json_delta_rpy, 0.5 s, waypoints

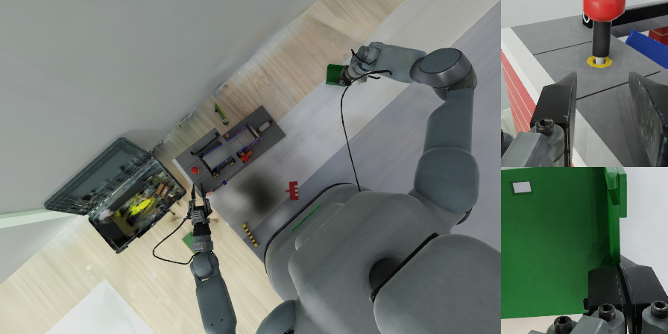R 364 -567 24, 13 11 -99, -67 75 0, 3. L 422 226 251, 81 -56 -17, -57 -82 2, 28. Camera 294 68 1283, 4 -4 -100, -68 -74 0

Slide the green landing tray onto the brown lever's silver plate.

{"right": {"position": {"x": 1.5, "y": 12.1, "z": 34.5}, "rotation": {"roll": 0.1, "pitch": -0.2, "yaw": 1.5}, "grip": 0.00}, "left": {"position": {"x": -48.8, "y": -45.5, "z": 8.6}, "rotation": {"roll": 4.9, "pitch": 1.9, "yaw": -3.2}, "grip": 0.82}}
